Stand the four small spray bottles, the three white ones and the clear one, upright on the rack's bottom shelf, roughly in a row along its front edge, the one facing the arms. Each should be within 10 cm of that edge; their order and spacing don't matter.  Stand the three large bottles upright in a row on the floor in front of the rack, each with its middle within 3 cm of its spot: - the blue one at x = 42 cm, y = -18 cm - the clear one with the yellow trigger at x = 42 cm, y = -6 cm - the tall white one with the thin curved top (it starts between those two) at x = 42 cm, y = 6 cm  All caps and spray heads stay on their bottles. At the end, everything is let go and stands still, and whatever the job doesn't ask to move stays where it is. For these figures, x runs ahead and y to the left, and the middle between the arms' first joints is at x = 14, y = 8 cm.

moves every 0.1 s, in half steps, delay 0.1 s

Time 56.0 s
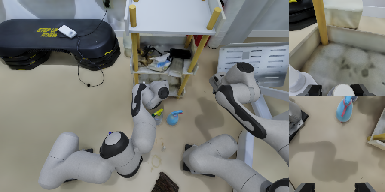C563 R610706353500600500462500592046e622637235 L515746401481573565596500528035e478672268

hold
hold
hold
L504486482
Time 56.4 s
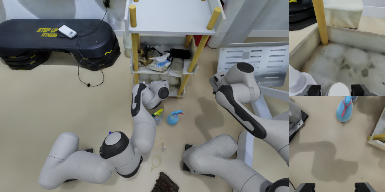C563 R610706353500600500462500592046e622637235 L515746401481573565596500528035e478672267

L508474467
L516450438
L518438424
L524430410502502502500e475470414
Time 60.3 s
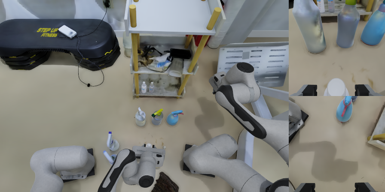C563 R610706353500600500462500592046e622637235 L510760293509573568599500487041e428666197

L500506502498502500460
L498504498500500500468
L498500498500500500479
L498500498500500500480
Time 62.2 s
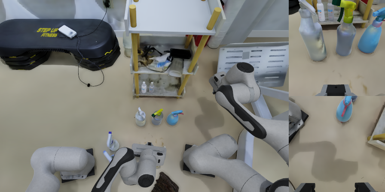C563 R610706353500600500462500592046e622637235 L510746293509573568599500487000e421661197

L500502488503526523540
L497504477505544539533
L496504473507556551511
L494504471510564558500
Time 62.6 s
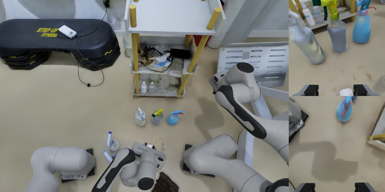C563 R610706353500600500462500592046e622637235 L510747290509572568590524463041e420658198

L496502469510568562500
L494504469510568564500
L496504469512568564500
L496504469512568564500
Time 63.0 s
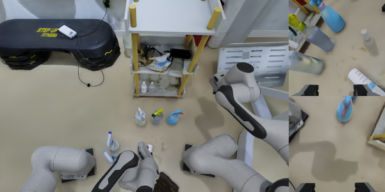C563 R610706353500600500462500592046e622637235 L509748282511571569531564430041e417650203

L494504467512568564500
L494504467511568566500
L494504469511566566500
L496508469512566564500
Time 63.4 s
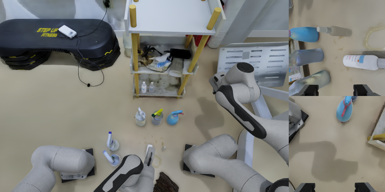C563 R610706353500600500462500592046e622637235 L508749275512570570459568439041e415644208

L496512467511566566500
L496530469513566566500
L498544471513566566500
L501558476512560558500
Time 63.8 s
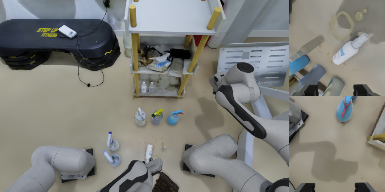C563 R610706353500600500462500592046e622637235 L507753269513569571413542474041e417639213

L501560480509552552500
L500552484509540541500
L502544488508530533500
L503528490505520521500
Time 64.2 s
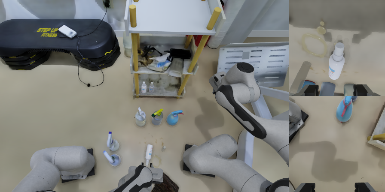C563 R610706353500600500462500592046e622637235 L507764265513568572401508511041e425641214

L501518494503512510500
L500506498499506504500
hold
hold
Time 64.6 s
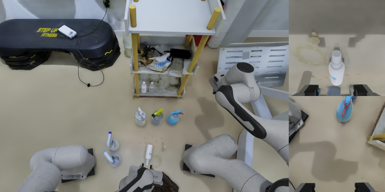C563 R610706353500600500462500592046e622637235 L507767264514568572402500519041e428643213

hold
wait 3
L502518512
L505534525
L507548535
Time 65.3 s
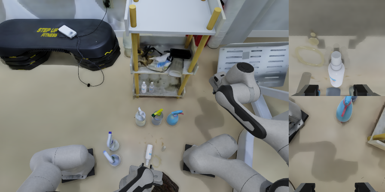C563 R610706353500600500462500592046e622637235 L507769265514569571402500519041e429645213

L510550530
L508542517
L505536511
L503526506502498500495
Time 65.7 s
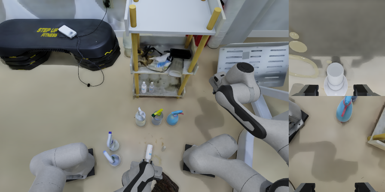C563 R610706353500600500462500592046e622637235 L508780271514569571402500519041e437653209

L503520506502498500495
L504510503500500500462
L502504500500500500468
L500500500500500500480
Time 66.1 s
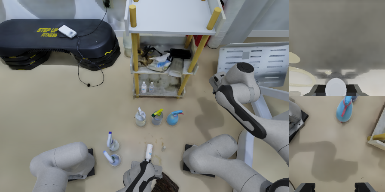C563 R610706353500600500462500592046e622637235 L508782272513568572402500518021e439656208

L500500500500500500480
L500500500500500500480
L500478500
L500454500
L500424500499494494490
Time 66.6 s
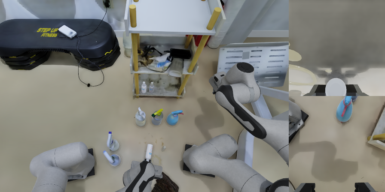C563 R610706353500600500462500592046e622637235 L509779272513569572402500518021e437653210

L498412502498488488490
L497428504496474473490
L495446505493462461490
L497458508491452448490
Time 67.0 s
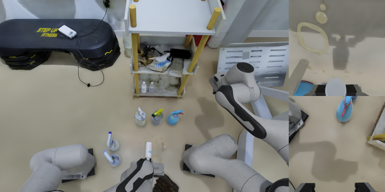C563 R610706353500600500462500592046e622637235 L509765272513570571401516502021e429644213

L497456508490442440490e453504474
L499454508488440438490
L497456508488438438490
L497458510488438438490
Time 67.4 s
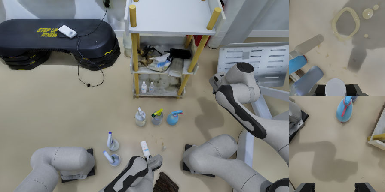C563 R610706353500600500462500592046e622637235 L509756274513570570427554459021e421644210

L498458512488438438490
L500466512488438438490
L498472512488436438490
L500478516488436440490
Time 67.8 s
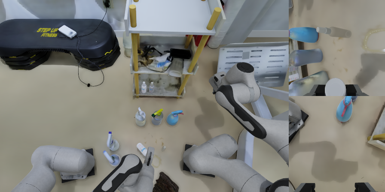C563 R610706353500600500462500592046e622637235 L508748277513572568495569428021e415647205

L504480517490438440490
L502484516488436440490
L502484516488436438490
L504484515488436440490
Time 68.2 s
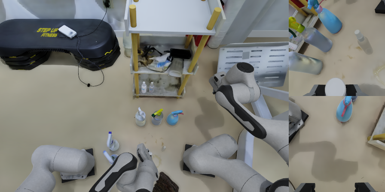C563 R610706353500600500462500592046e622637235 L509745281513573567560549436021e413652200

L504484515490438442490
L502486512490446450490
L503486510492452457490
L503490508492462467490
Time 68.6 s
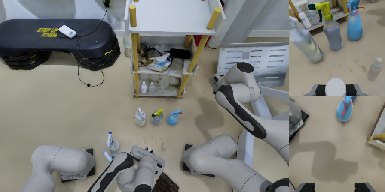C563 R610706353500600500462500592046e622637235 L509743284512573567591518464021e412658197

L503490504495472475490
L501494504498484484490
L502494502499492490490
L502496500499496496490
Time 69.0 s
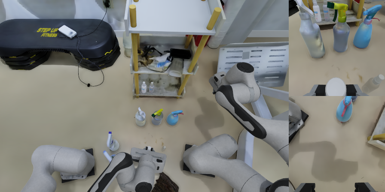C563 R610706353500600500462500592046e622637235 L510742285512573567598501481021e412661195

hold
hold
hold
hold
hold
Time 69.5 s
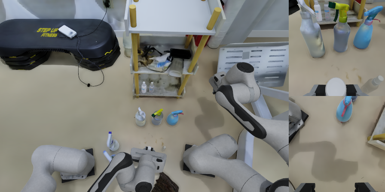C563 R610706353500600500462500592046e622637235 L510741285512573567598500482021e411661195

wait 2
L500476500500498500490
L498454500500496500490
L497416504500492500490
L499396510500490500490
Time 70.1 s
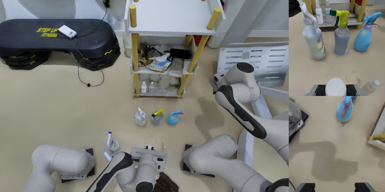C563 R610706353500600500462500592046e622637235 L510734286511573567599500484021e410661195

L501386538500490500490
L502394563500490502490
L503414595500488502490
L510428608500488502490
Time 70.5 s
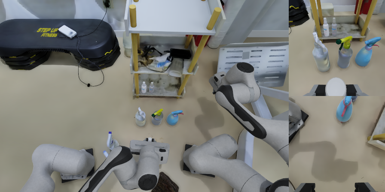C563 R610706353500600500462500592046e622637235 L510709298505573568600500493021e411658197

L513444617500490500490
L514450621500492500490
L516464621500492500490
L520474624500490500490
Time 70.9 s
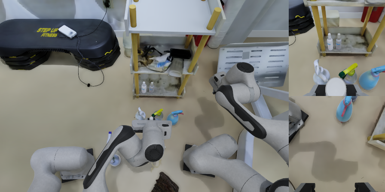C563 R610706353500600500462500592046e622637235 L511699320500573568600500500021e426653204

L523488628500490500490
L527496629500490500490
L530510625500490500490
L532520621500490500490
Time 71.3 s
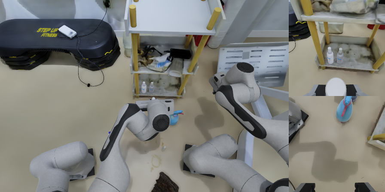C563 R610706353500600500462500592046e622637235 L515697350494573568600500509021e447648222

L536548606500492500490
L540566594500494500490
L543584574500496500490
L540586566500496498490
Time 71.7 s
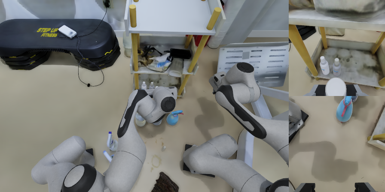C563 R610706353500600500462500592046e622637235 L521707369490573568599501514021e461651238

L540588562500496498490
L540588564500496498490
L535584569498496498490
L531582569498496498490
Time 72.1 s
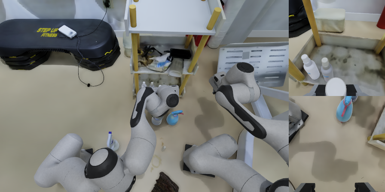C563 R610706353500600500462500592046e622637235 L529728384487573567599501517021e473663254

L517566571
L507556570
L498546562
L497542554
